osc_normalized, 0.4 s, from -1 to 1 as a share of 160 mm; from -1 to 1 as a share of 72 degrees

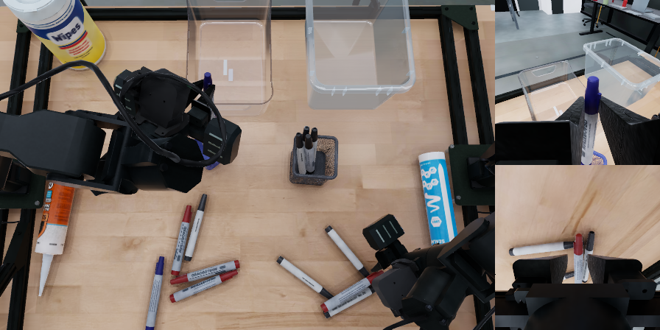R -192 -232 55, -17 31 -93, -88 -48 0, 27. L 85 67 244, 76 -49 -43, -50 -86 10, 13. Camera -147 8 773, 22 0 -98, -1 -100 0

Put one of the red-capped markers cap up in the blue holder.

[0.000, -0.004, -0.138, 0.001, 0.006, 0.000, 1.00, -0.006, -0.004, -0.509, 0.000, 0.000, 0.000, 1.00]
